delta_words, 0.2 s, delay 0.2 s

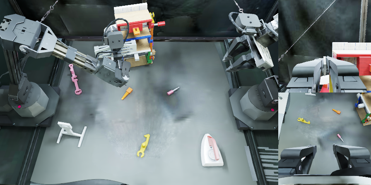R 266 495 417, -60 80 0, 2 1 100, 31. L -110 543 633, -20 -19 96, 98 -1 20, 4. Camera 810, -1 84 54, 100 1 0

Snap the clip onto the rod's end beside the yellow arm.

R tipaway 0 open 1 L down 5 away 2 tipaway 0 close 4
